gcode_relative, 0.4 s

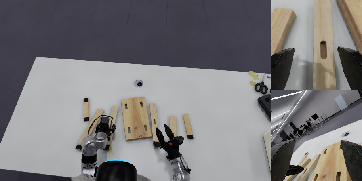R 278 -151 164, 87 45 19, 47 -65 -59, 59. L 322 112 52, 70 -4 -71, -6 -100 0, 56. Camera -30 -50 1043, 49 3 -87, 6 -100 0

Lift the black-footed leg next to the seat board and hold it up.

T1 G91 G1 X-13.5 Y32.4 Z1.6 A8.6 B-1.0 C13.3 S58.0
T2 G91 G1 X1.1 Y1.1 Z0.6 A0.3 B-0.2 C-0.2 S56.5
